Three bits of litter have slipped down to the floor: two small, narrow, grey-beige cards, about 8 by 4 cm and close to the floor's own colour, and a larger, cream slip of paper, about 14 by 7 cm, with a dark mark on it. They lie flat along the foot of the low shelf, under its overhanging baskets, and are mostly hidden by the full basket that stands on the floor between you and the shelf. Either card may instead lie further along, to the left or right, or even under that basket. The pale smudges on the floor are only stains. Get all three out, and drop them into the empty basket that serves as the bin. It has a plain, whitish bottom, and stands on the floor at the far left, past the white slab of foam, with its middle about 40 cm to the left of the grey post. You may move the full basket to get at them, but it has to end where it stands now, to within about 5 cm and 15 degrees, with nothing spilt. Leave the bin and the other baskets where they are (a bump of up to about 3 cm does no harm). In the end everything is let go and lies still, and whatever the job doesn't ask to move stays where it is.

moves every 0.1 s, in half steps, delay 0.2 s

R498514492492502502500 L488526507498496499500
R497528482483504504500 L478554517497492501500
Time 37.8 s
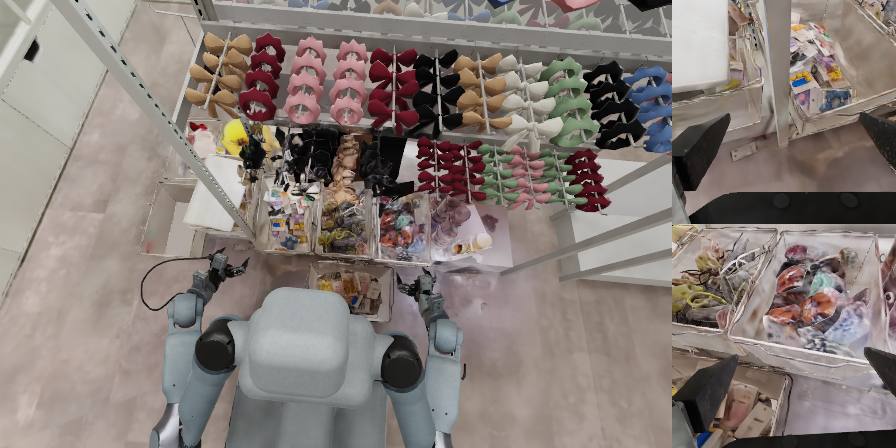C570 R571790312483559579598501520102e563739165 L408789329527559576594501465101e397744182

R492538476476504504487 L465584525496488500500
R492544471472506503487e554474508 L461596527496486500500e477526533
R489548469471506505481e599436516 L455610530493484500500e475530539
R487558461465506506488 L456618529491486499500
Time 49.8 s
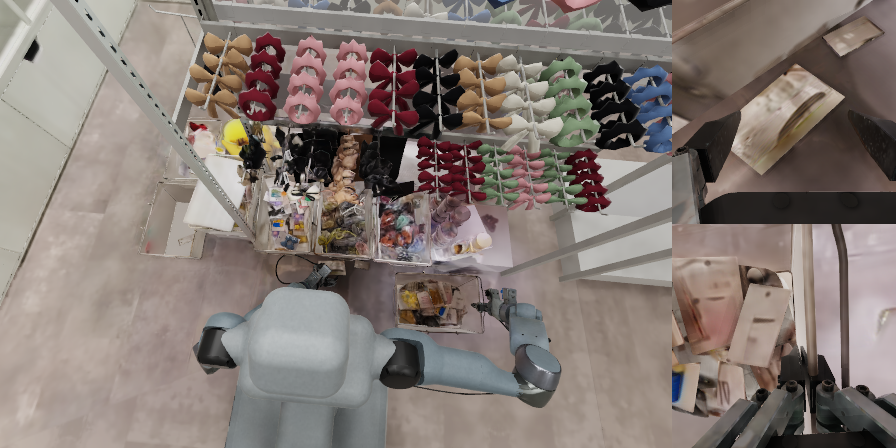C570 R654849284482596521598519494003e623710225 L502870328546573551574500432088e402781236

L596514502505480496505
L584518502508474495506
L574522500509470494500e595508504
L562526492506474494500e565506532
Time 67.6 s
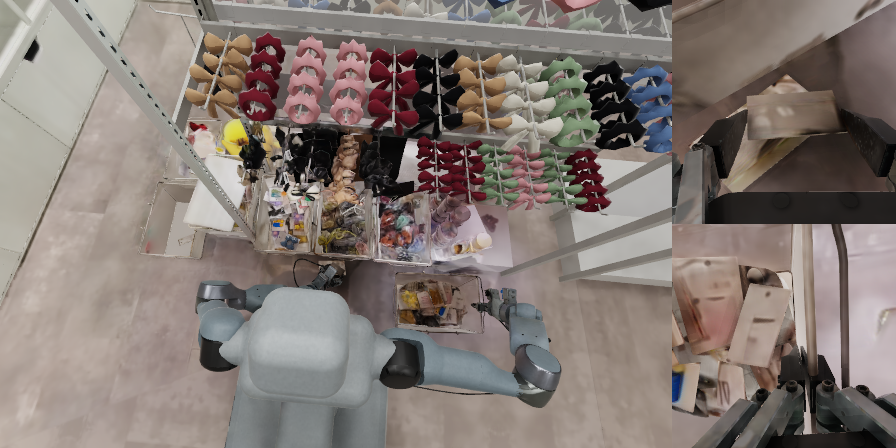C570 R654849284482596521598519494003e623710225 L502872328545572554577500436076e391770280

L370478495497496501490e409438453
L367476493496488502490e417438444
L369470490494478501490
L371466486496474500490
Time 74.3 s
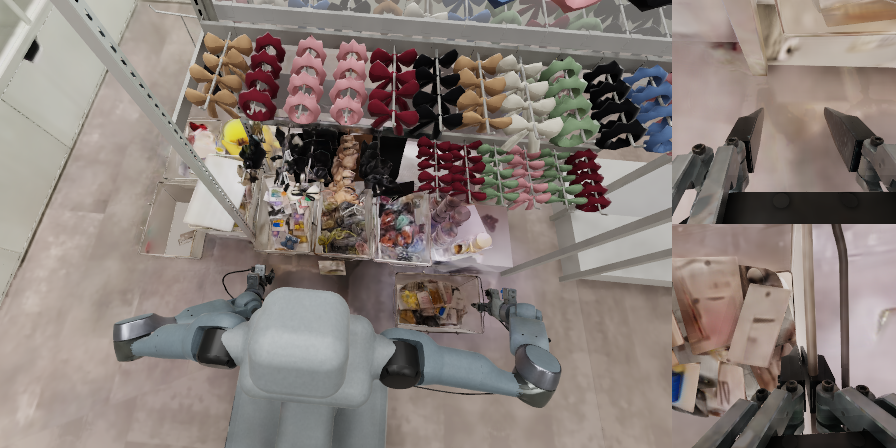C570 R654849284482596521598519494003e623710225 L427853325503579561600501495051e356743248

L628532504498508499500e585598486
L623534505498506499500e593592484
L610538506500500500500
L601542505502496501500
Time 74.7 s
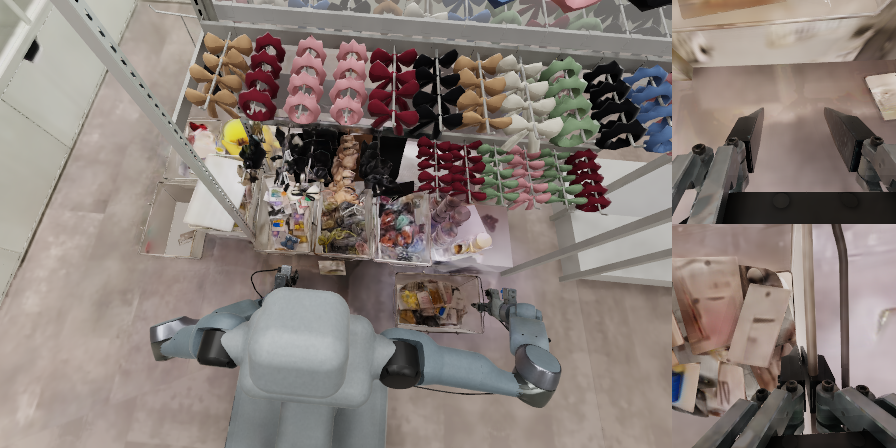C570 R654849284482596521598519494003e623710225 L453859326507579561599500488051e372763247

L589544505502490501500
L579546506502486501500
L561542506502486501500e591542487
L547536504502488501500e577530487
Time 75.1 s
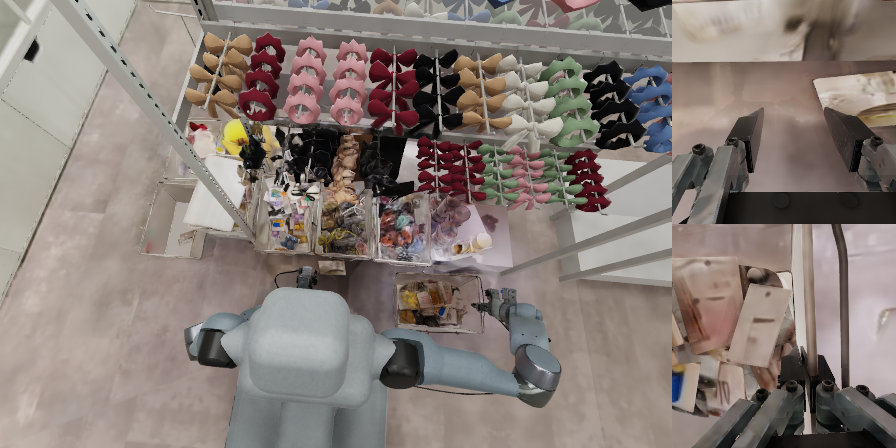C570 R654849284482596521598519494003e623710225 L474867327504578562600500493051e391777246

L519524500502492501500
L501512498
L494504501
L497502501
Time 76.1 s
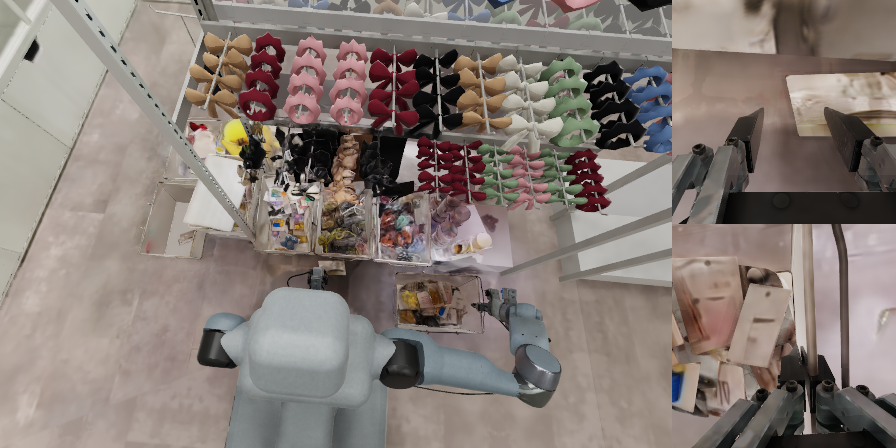C570 R654849284482596521598519494003e623710225 L482874328500577564600500499051e405783245

L499526516
L498522511
L498514506
L501510503
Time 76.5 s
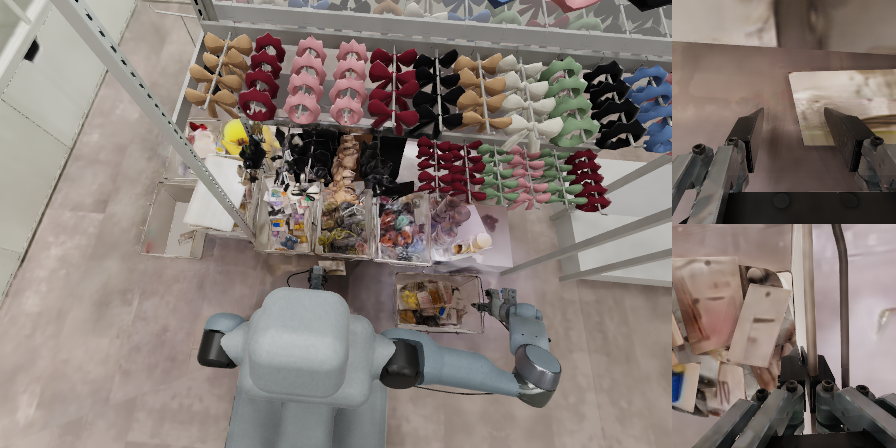C570 R654849284482596521598519494003e623710225 L482880331500578563600500500051e408784247

L502506501500500500460
L502504501500500500460
L496504500500500500460
L494504498499500502478
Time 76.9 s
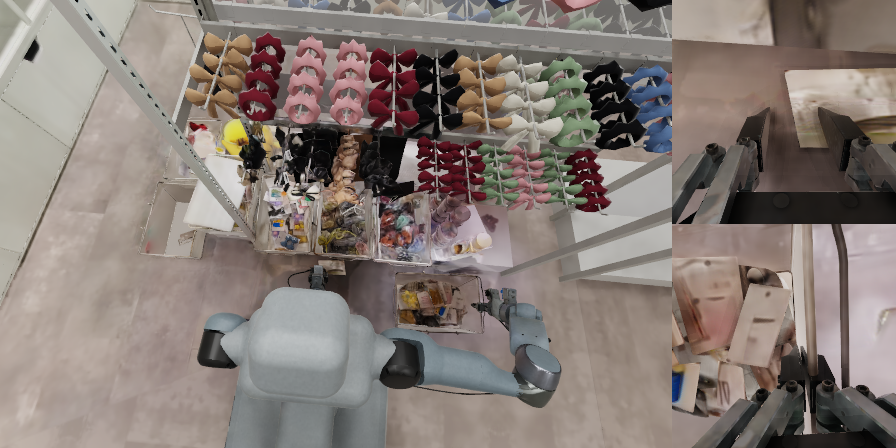C570 R654849284482596521598519494003e623710225 L483881331500578563600500500031e409784247

L498504496499500502490
L498504496500500500491
L499504497500500500491
hold
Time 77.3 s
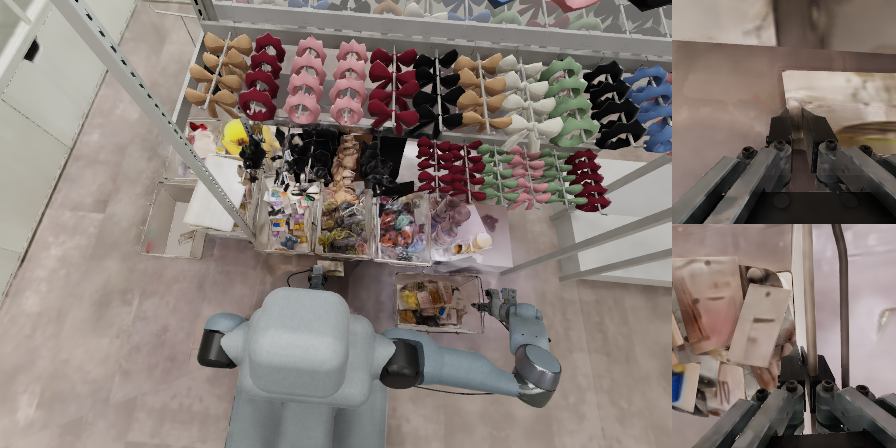C570 R654849284482596521598519494003e623710225 L482881332500577563600500500010e409784248

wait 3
L494486491
L486470484
R497500501 L469450482498504499491
R493500500 L455438485499506497491
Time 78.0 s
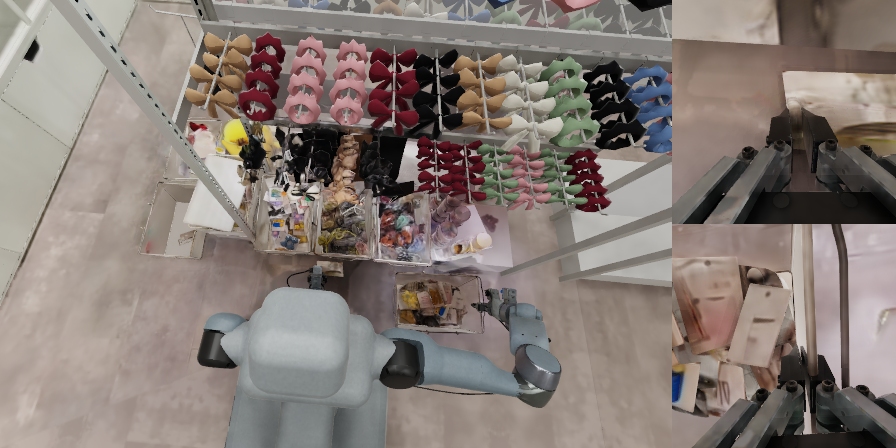C570 R654849284482596521598519494003e623710226 L480880330499578563600501500010e406783247

R469500504 L424430492501508498491
R449500505 L410428492499510497491
R413502506 L395424497499510497491
R390504505 L391422499500508496491e390414472
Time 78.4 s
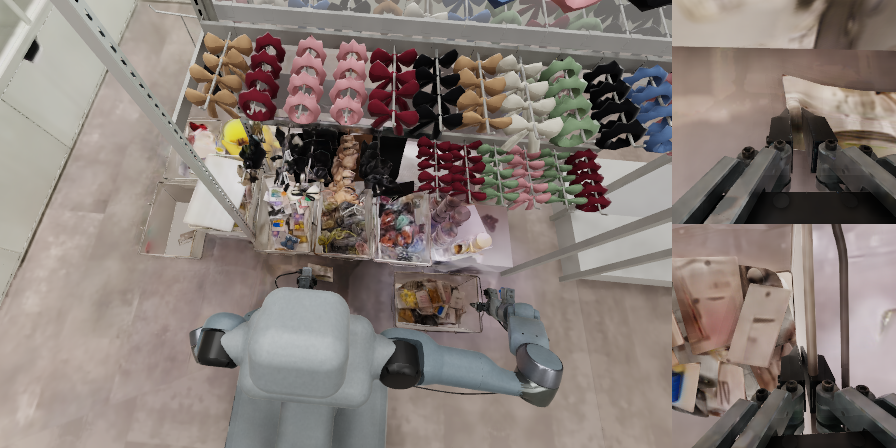C570 R651849285483596522598519494003e624707227 L467871326502579561600502495010e391776244

R369506501 L390422498e399406469
R358506499 L386422496
R357504501 L388420500
R358502507 L390420501503498499491
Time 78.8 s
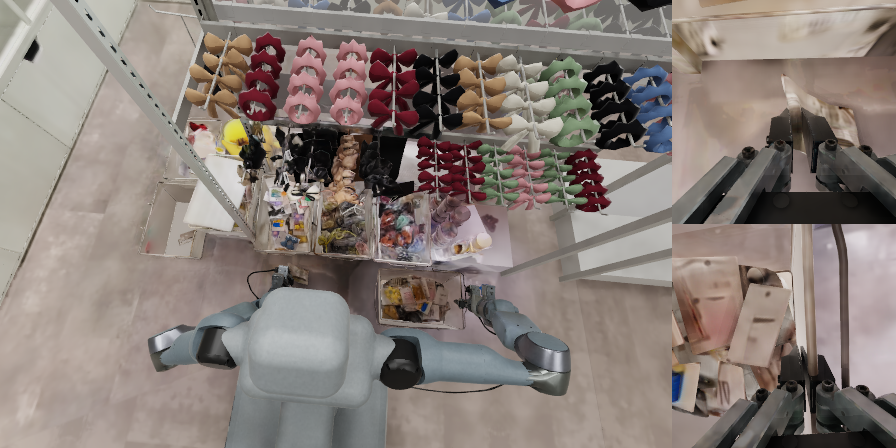C570 R632849288484596522598518494003e625697234 L444858324505580560600501490010e368758240

R359502509 L391422504503494499491e430372505
R360500515 L390424505503494499491e439360518
R356498517 L385428512506492499491
R357496520 L385430517507490500491
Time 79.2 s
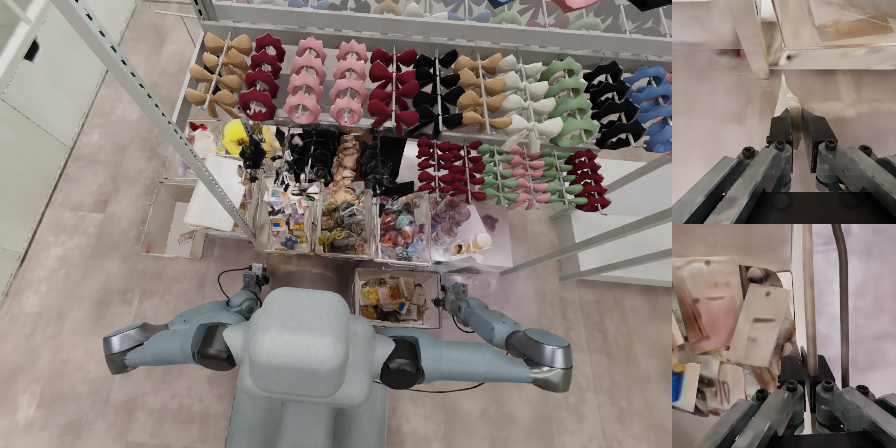C570 R607850289484597521598517494003e625696234 L419844324503580560600500494009e352732243

R358496521 L387436518506490502491
R357494523 L390438520506490502491
R371494524e471612438 L387440520506490502491
R382496524e467606455 L382442517505490503491
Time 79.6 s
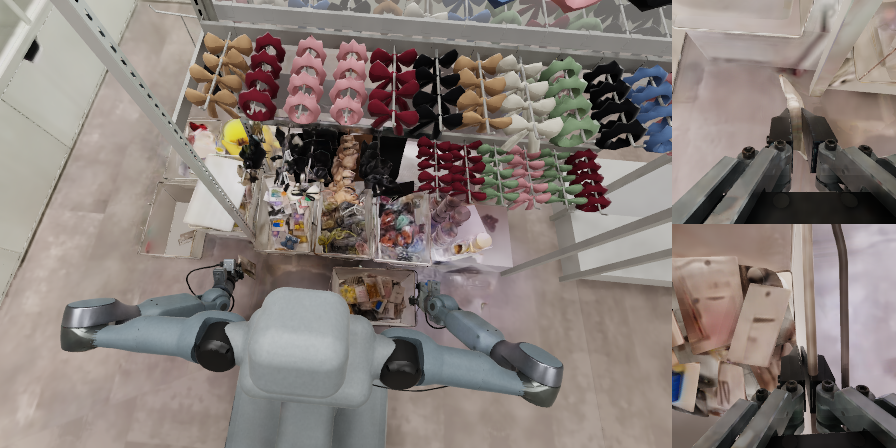C570 R581850291484597520598517494003e623709225 L395831327498577564600500503009e346700259

R415502522 L377442518505490503491
R438506519 L379438522506488502491
R466512512 L377438526505486503491e518428479
R483514508e500512519 L379440529508488503491e510442459
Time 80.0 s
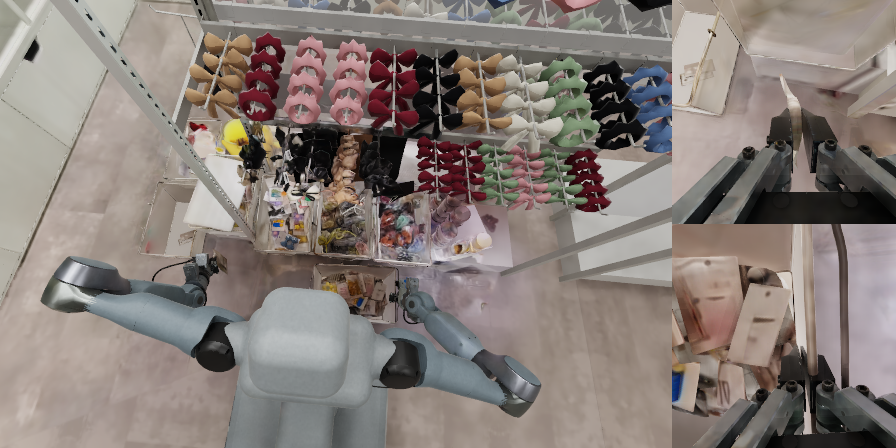C570 R563851294483596521598519494003e618726217 L371819331492575565599500512009e354675277

R494514506e507500526 L381446545506486502491
R495510504 L380454554503486502491
R494508501 L391460578503486502491
R492506502 L395472587502484501491e487510473
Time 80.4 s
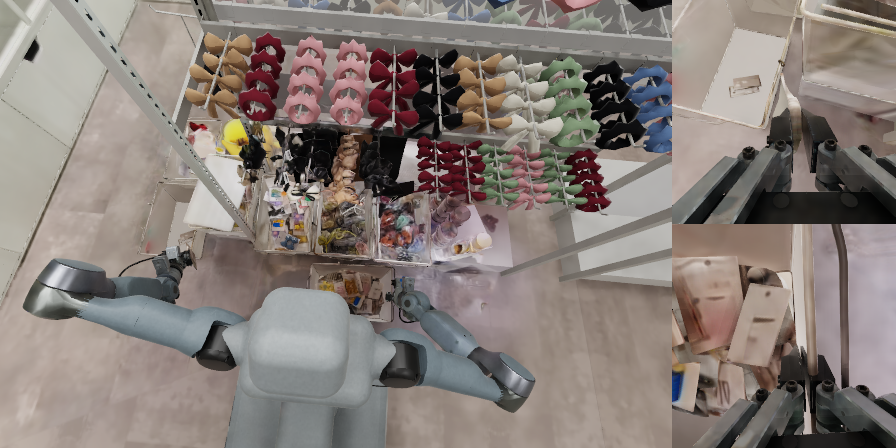C570 R561854295483596521598519494003e617730219 L347810336485574565597500522009e356665273

R492504502 L405480603501486498491e480530475
R492502502e505494518 L406484606501486498491
R493502500e509492520 L418500599500488500491
R494502498 L430522583497488501491
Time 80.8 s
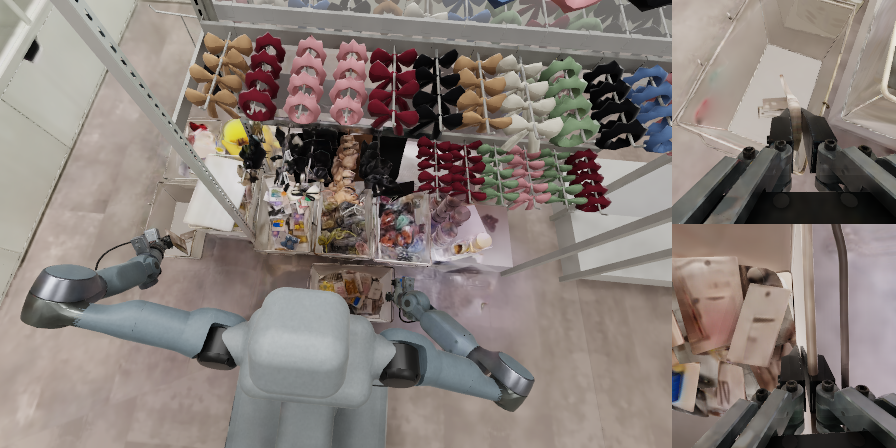C570 R560855295483596521598519495003e617730220 L326807351478576561594500533009e354667269

R493502500 L456552562495492497491
R493502500 L469566552493494496491
R494502498 L480578539492494495491
R494502498e504496512 L482576539494492494491
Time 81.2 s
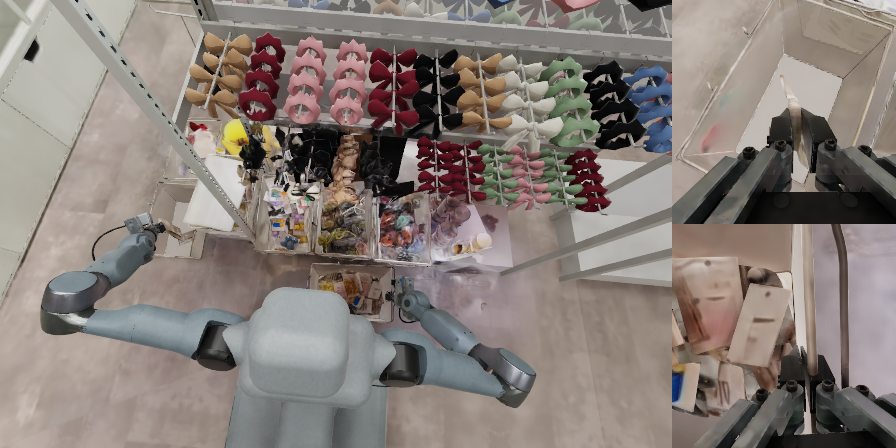C570 R560855296483596521598519495003e618729222 L314815365476579556592501539009e349687265

R494502498e505494515 L488558545501490491491e526672481
R494502498 L495540549502494494491
R494502498 L493516529501498498523
R494502498 L500504514501500498523
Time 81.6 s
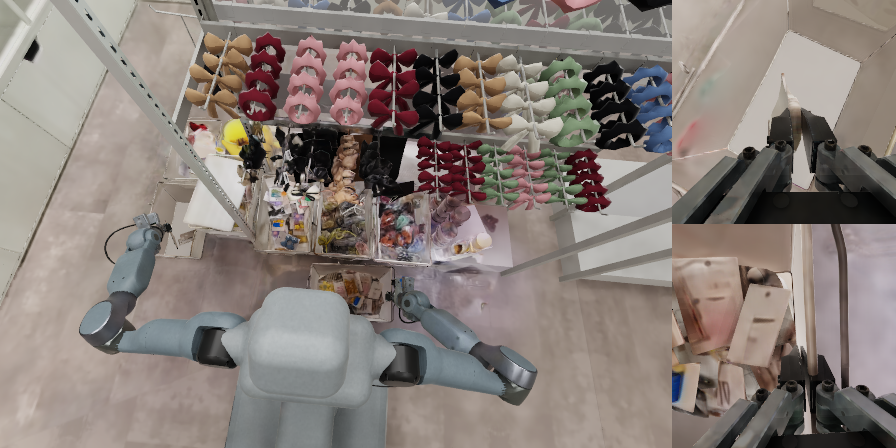C570 R560855296483596521598519495003e619728224 L312831369476584549591501541009e348724254

R494502498 L501494510503500499519
R494502498 L503496507503500499506
R494502498 L505496508
R494502498 L504496505
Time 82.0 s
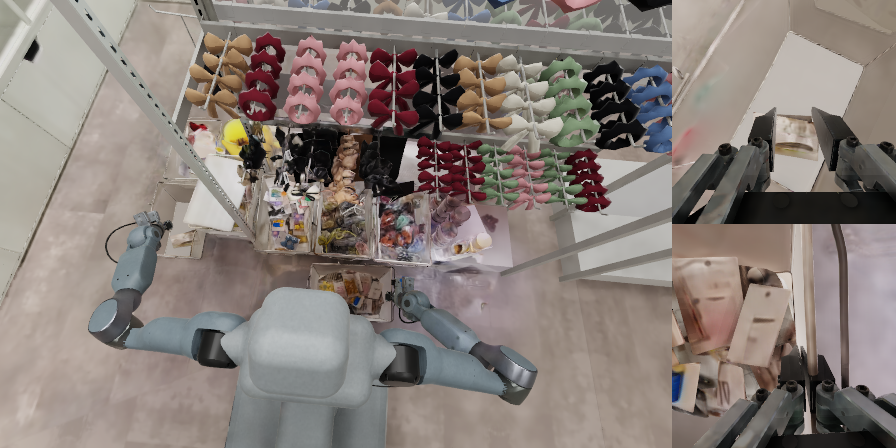C570 R560855296483596521598519495003e619727224 L311833371477584549591501542030e350728256

R494502498 L504496505
R494502498 L504498505
R494502498 L502500501
R494502498
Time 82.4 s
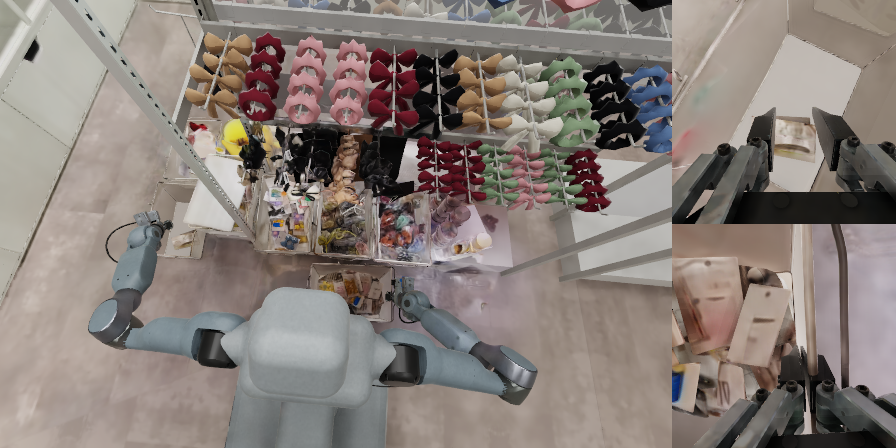C570 R560855296483596521598519495003e619727224 L311833371477584549591500542031e350729256

R494502498
R494502498
R494502498
R494502498
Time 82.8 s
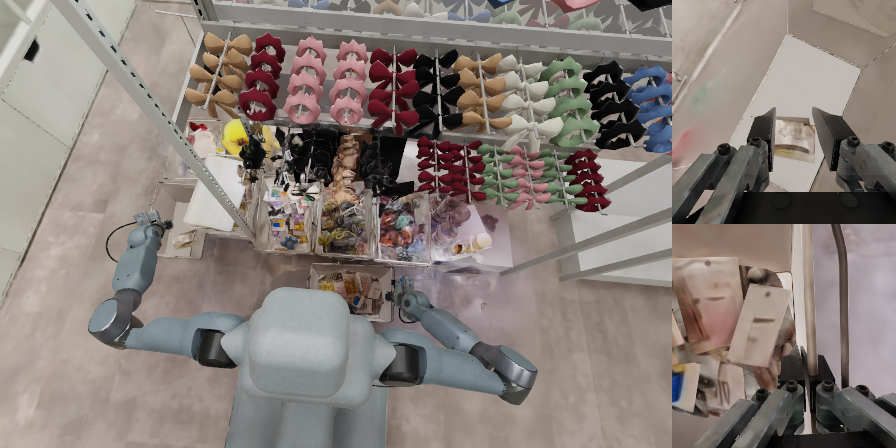C570 R560855296483596521598519495003e619728224 L311833372477584549591500542031e350728256

R494502498
R494502498
R494502498
R494502498
R494502498
R494502498
R494502498
R494502498500500500533 L508486488502504501519
R494502498500500500533 L515472476502506501519
R495502497500500500526 L524466458501508503540
R501502498498500499508 L534468451501510503535
R504482493 L543478440501514503527
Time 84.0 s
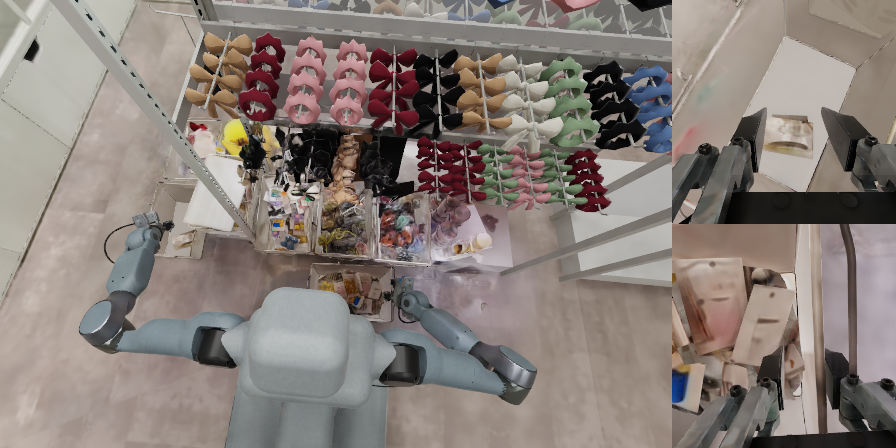C570 R559855296482596522598520495031e619728224 L313829369478583552591499541051e348719256

R505482496 L534496451496510502511e519338612
R509470494e515456514 L524506422490510508500e527398569
R511450486500500500510e521428518 L537496417498510503500
R517428485501498498510 L546480420502510501500
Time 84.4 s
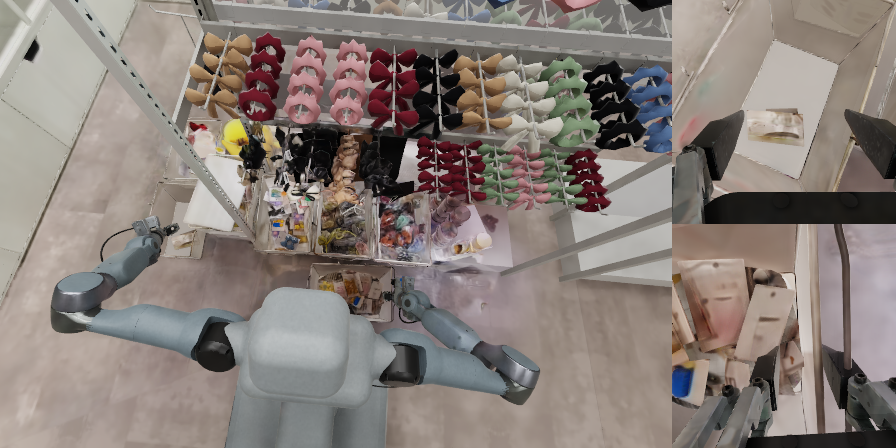C570 R560852295482596521598520494034e620723225 L319822362480581555594500535082e348687268

R525422483506500499515 L547484423500508500506
R535420482510500499510 L545486426500508500506
R552426481514500497525 L538486441502508501506
R562434481518502497521 L531490448
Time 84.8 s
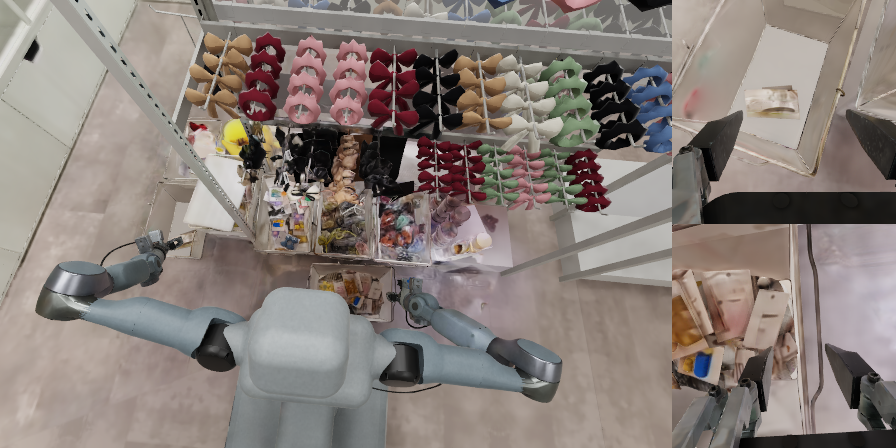C570 R564838294482595525598520494048e624703230 L327819348482579558596501529085e353674274

R564448482518502497523 L518494471
R564460482515504498512 L508498491
R537480486507502497507
R518498490
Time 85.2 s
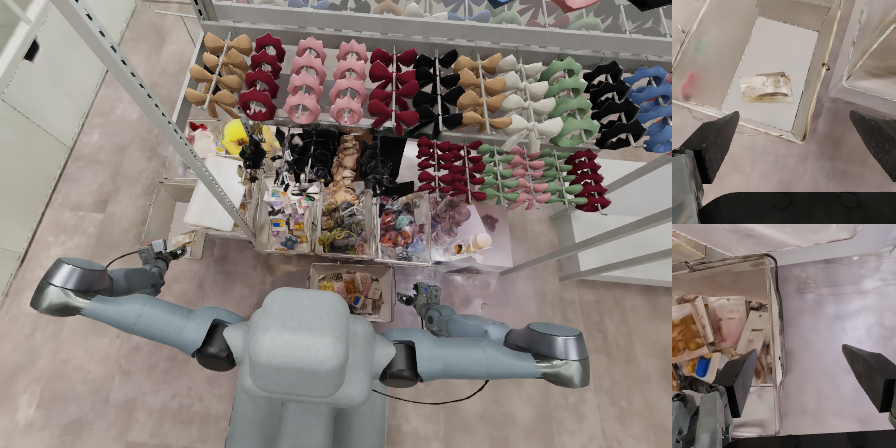C570 R576825293483590540598520495076e622677240 L332817339483579559596501526089e355669275

hold
hold
hold
hold
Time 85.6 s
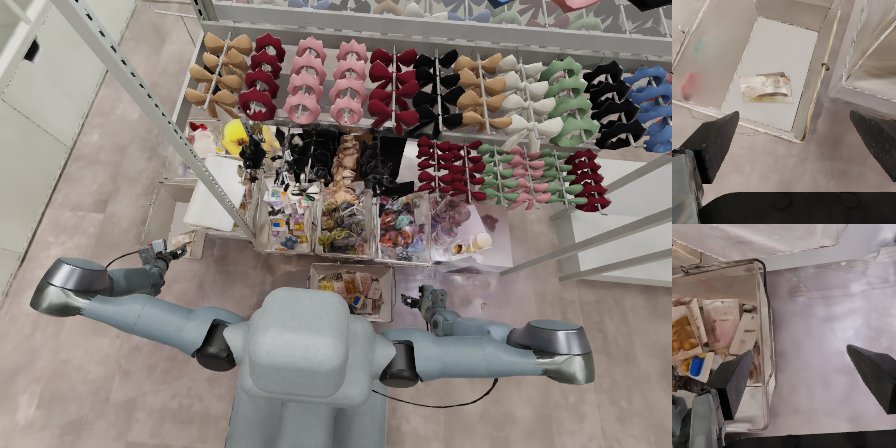C570 R579823291485590541598519495080e620672242 L332817340483579559596501526089e355669275

hold
hold
hold
hold
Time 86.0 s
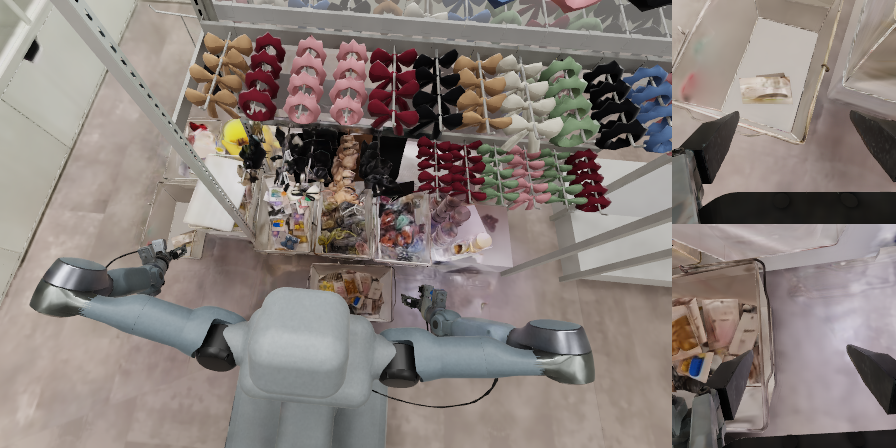C570 R579823291485590541598519495080e620672242 L332817340483579559596501526089e355669275

hold
hold
hold
hold
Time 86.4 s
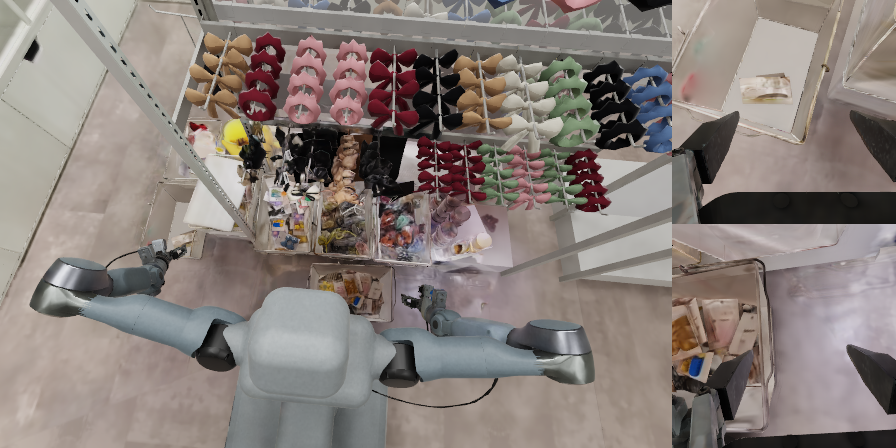C570 R579823291485590541598519495080e620672242 L332817340483579559596501526089e355669275

hold
hold
hold
hold
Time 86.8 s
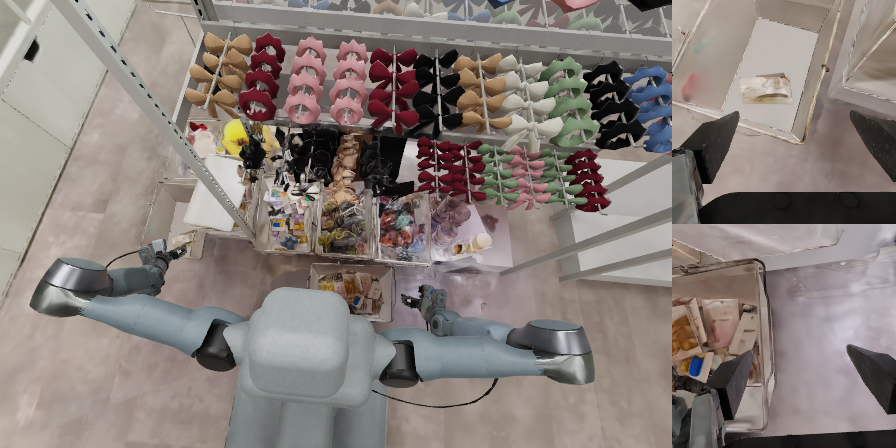C570 R579823291485590541598519495080e620672242 L332817340483579559596501526089e355669275

done
